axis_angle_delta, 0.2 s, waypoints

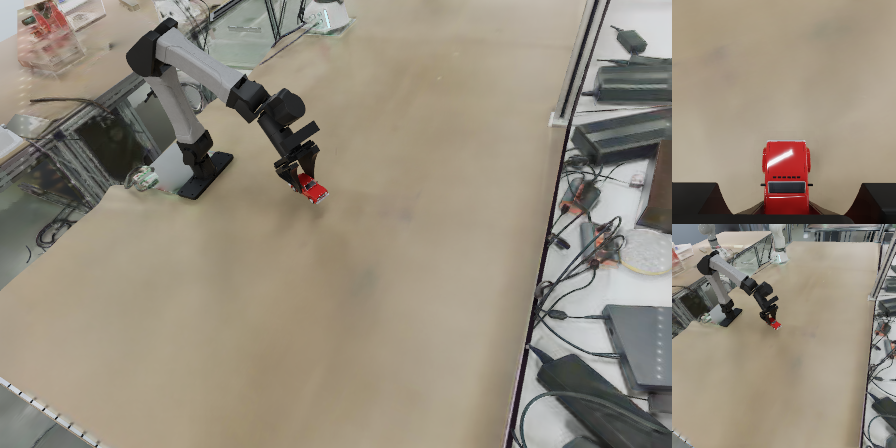R 362 -4 66, 58 -22 -78, -35 -93 0, 36. Camera 855 -611 749, -39 55 -74, 89 43 -15

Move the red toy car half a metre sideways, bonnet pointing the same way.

position: -0.5 -3.6 0.0; rotation: -0.06 -0.02 -1.00 9.8; gripper: 0.0
